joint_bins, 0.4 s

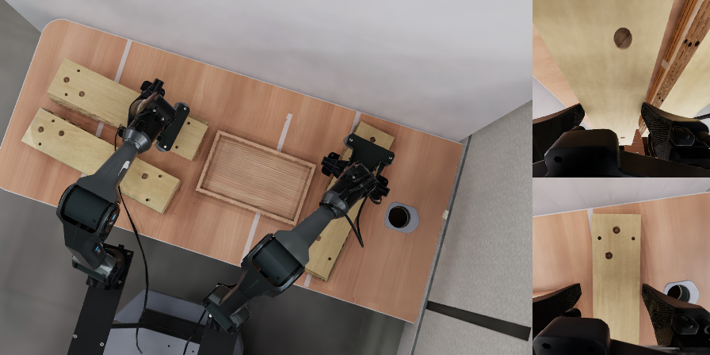R joints -31 115 -83 4 51 -20, 393 -331 63, 22 -4 -97, -14 -99 1, 99. L joints -11 106 -72 29 63 73, 356 201 88, 6 43 -90, -99 10 -2, 91. Camera 137 -197 1521, 12 4 -99, 33 -94 0

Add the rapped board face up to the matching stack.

125 131 126 129 129 126 255 133 132 125 125 129 128 130
